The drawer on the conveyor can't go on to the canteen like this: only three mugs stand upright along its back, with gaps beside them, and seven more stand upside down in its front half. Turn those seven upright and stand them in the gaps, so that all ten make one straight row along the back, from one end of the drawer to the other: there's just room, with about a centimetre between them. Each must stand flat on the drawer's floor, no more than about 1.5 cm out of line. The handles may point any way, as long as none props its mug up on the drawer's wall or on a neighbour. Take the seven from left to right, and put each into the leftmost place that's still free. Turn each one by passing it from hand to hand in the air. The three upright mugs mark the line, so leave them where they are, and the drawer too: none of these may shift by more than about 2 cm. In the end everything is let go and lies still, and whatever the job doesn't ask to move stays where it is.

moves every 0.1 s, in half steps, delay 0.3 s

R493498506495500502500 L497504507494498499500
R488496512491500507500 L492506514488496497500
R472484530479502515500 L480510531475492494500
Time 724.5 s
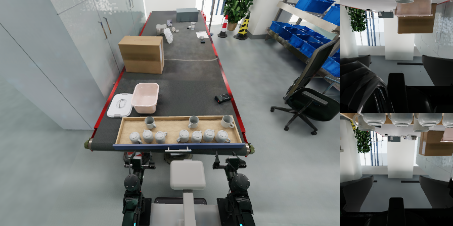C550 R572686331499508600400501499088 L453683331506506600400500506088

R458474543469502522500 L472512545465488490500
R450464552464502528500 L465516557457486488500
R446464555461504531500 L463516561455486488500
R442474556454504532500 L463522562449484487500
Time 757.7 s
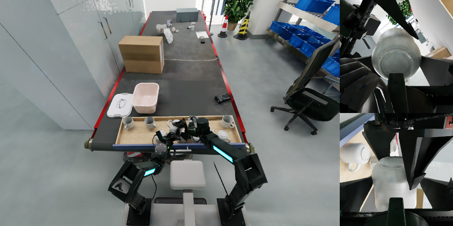C550 R500677367414532541471405514081 L502676366542499591446580526075

R501500503502500501460
R501500503503502499460
hold
L500502500499500497514
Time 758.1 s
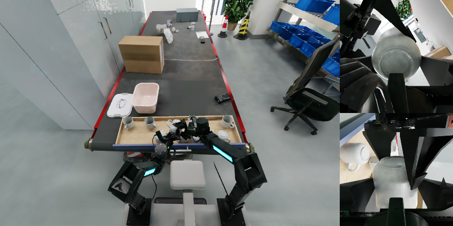C550 R500677367414531541472405513073 L501676366541498591445580526075

L500502500499500497513
R502500501509496495490 L495502487498500499511
R497498497516490494490 L489506476
R497502497537478483490 L474508448500502504500
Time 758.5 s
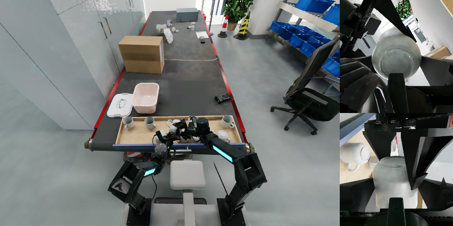C550 R500678368415532542471405513073 L501675366541497591446580527085

R497506497556468476490 L464510426501504507500
R497506497574458468490 L460508426505510519500
R494498493586452467490 L463518434504516532500
R494494493591448465490 L473528460503522545500
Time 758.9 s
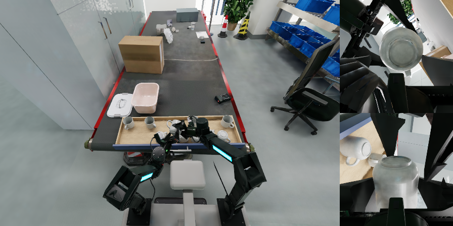C550 R500679367414532540463407496073 L498675359542497591447580528087

R492498492591446465490 L485532485504526552500
R495500491589448464490 L496532505505528554500
R496502490589448464490 L501524513508530553500
R495502491589448464490 L501520518508530553500
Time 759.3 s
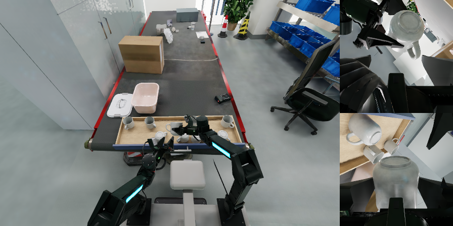C550 R501681368412534533453433442073 L491673349550498586437567538087

R493502491588446466490 L501522518508530553500
R496502490581450467490 L500524515508528549500
R496500490575454471490 L499524513505526545500
R495498491554466480490 L501522507501518533500
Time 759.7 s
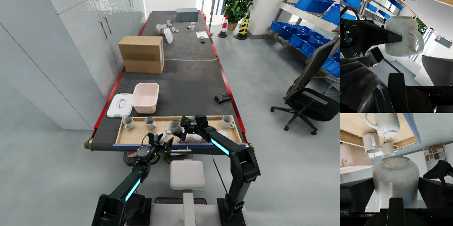C550 R501683369412541526470495405073 L490673354564511576427539556087

R495498491534476486490 L501522503500512522500
R495496491515486495490 L501520498497508512500
R494494493504492502490 L499514497496504505500
R492492492 L500512496
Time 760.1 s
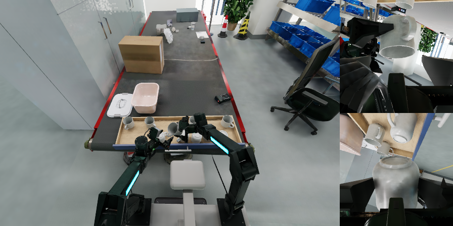C550 R501685369415546524493535407073 L490675357569522569428520566087

R492490492497496503490 L500514496
R494488493497496503490 L500514496
R494490493496496505490 L500514496
R495494491496496505490 L502512496
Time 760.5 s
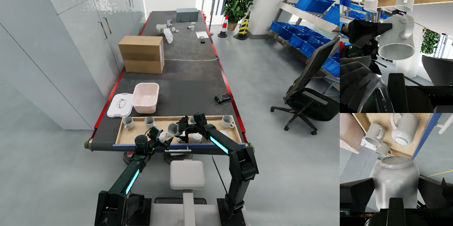C550 R501685369415547523495538408073 L490675357570522568428519567087

R497494492 L501508498
R498496495 L501506498
L501504498
hold
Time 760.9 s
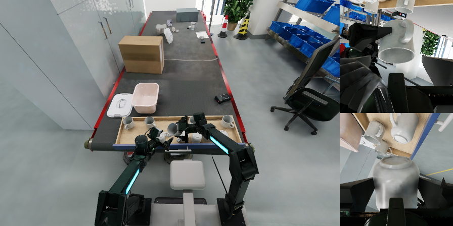C550 R500684368414546522496537407073 L490676356570524568428520567087

hold
hold
L507500505
L512500512
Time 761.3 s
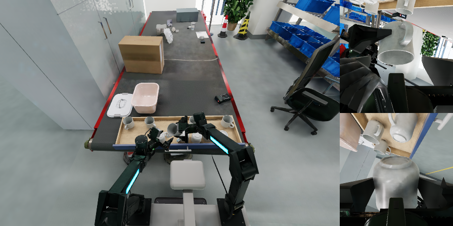C550 R500684368414546521496536407073 L490676356570524567428520567087

L522498525
L529490538502496501500
L530490541
L528490542
L524492536
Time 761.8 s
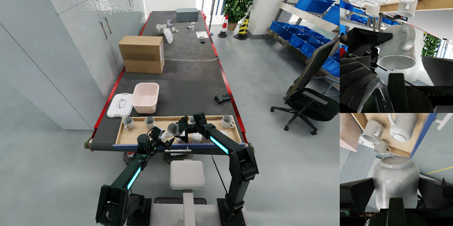C550 R500684368414546521496536407073 L493678358570526566429521567087

L519490532
L510490522
L506490516
L502492510
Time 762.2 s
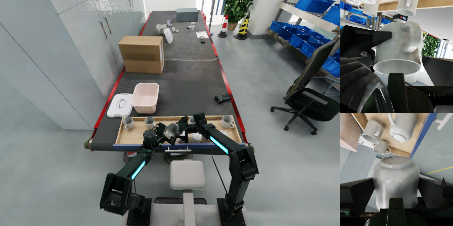C550 R500684368414546521496536407073 L499678365570527567428520567087

L501492509
L499492508503496497460
L499492508503496499460
L499492506503498499460
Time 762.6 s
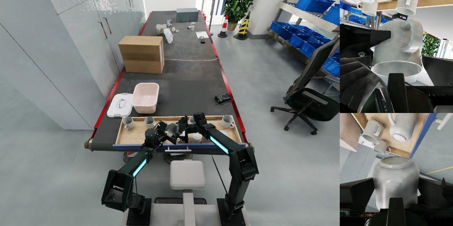C550 R500684368414546521496536407073 L500678366570526567428520567087

L500492504503498499460
L500492504501498498460
L500492504
L500494504
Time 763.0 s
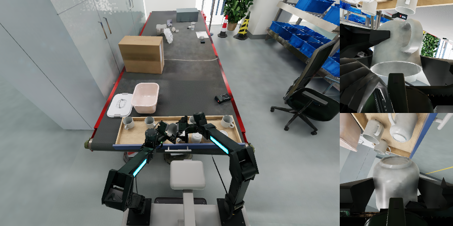C550 R500684368414546521496536407073 L500678367569526567428520567077

L499496502
L499496502
L499496502
L499496502
L499496502
L499496502
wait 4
R500502500500500500516
R500500500500500500516
R510496498501500498513 L488498503499494502490
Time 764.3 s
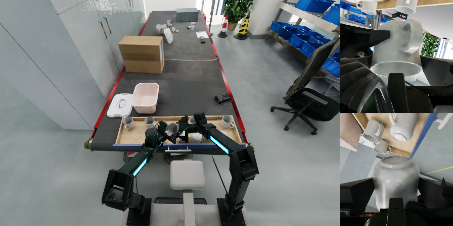C550 R500684368413545521496536407073 L500678367570526567428520567077

R529494499 L483498499498494504490
R553482494494506499500 L454496506490474504490
R567476490488508503500 L431496514482458506490
R565476491472512510500 L407496524475442509490
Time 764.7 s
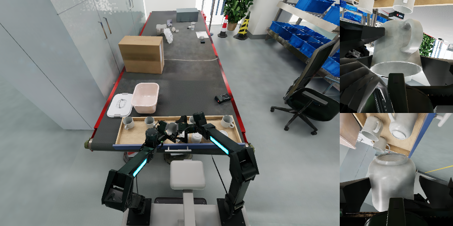C550 R500682367413545520497537407088 L499677368567526570425522563077

R553482492461514514500 L398502526470438509490
R531492498448518519500 L391510532468434508490
R516492503445520522500 L390516538466434507490
R508494508442522523500 L388522550466434507490
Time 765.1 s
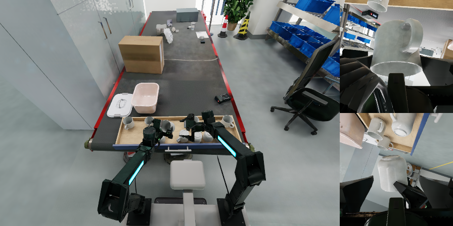C550 R510676366412542521491529405088 L486675371543537583410526535077

R508496512442524523500 L384528557466434507490
R508498512442524523500 L382536569466434509490
R508500512442524523500 L381542576466434509490
R508498512444524524500 L378548583465434507490
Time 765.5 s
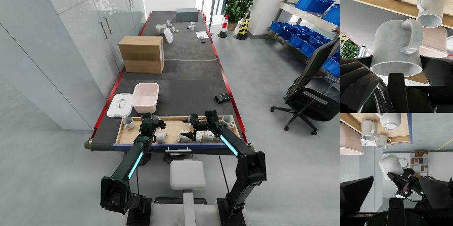C550 R512673366408535519478495402088 L466676381504554584404525488077

R509498515444524524500 L377552585465434507490
R509494515444524524500 L387570578465440507490
R509492515444524524500 L397586569464444509490
R508494517444524524500 L427602539469462506490
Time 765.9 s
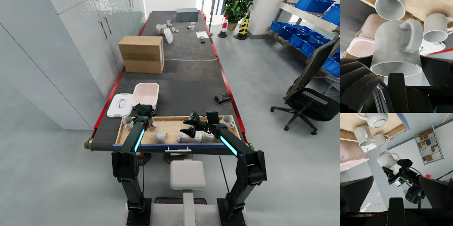C550 R512672367406526521469455416088 L441682402465569563422515440077

R508494517444526524500 L452608510476476505490
R510492517444526524500 L476596496483490504490
R511492520444528524500 L486584496491496505490
R510492522446528525500 L492578494493500506490
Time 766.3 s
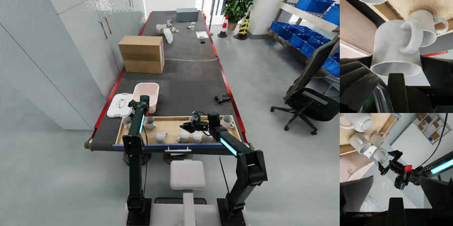C550 R512670368405520524469428438088 L428696414450575543440505420077

R510494522444528524500 L493578495493502506490
R508494521449526522500 L492566494493502506490
R509496519453524519500 L492558492493502506490
R510498517466520514500 L493542491493502506490
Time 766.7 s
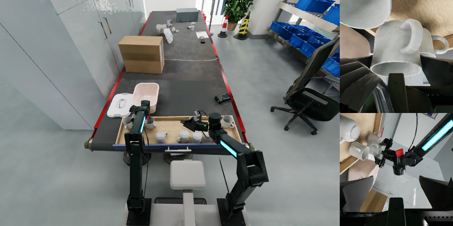C550 R512668369406515531476407471088 L426710414449576539443503418077

R509500515476516510500 L493532491491500505490
R508504512490512504500 L492522488491500505490
R509506510496508500500 L492518488491502507490
R509506510500508500500 L492514488491502507490
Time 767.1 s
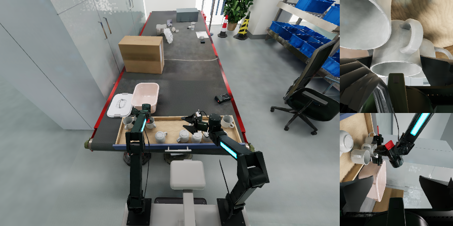C550 R512666371408513537486401498088 L426717415449576540443504418077

R509504508501506498500 L492512488491502505490
R509504510501506498500 L493514486490502504490
R509506510501506498500 L493514486490502504490
R508504508 L494512489491502505490
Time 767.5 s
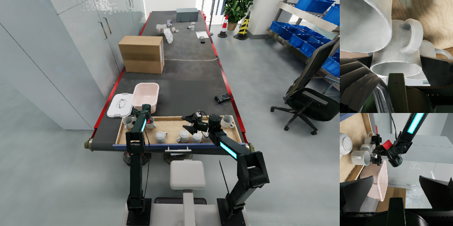C550 R512666371408512538488401502088 L426718415448576540443504418077

R507504505 L497510492494502504490
R503502503 L498506495
R501502503
hold
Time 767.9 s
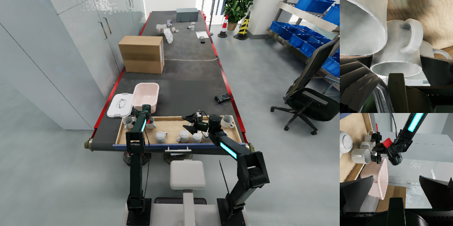C550 R513666372409513539487401502088 L426719414447576538442501418077

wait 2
L501506498
L501508498
L503508499
L503508497
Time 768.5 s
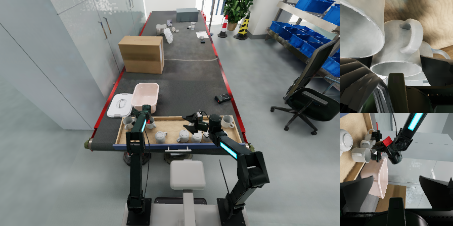C550 R513667372409513540487401501088 L425719414447576538442500418077

L503508497496500498514
L503508497498500499509
L502492496498500499507
L503478497
